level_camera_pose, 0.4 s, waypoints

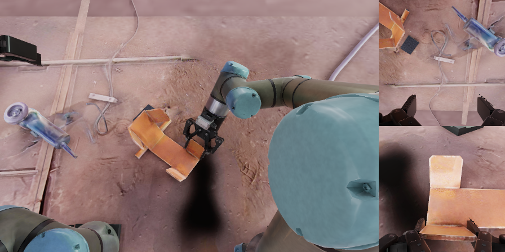R 11 740 231, -39 74 -54, -81 0 59, 63. L -350 346 298, 0 89 45, -100 0 -1, 87. Camera 766, -1 92 40, 100 1 0
R503685308461574446419500559063 L413587325500589545400500499087

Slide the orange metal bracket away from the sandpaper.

R504685302461574446419500559045
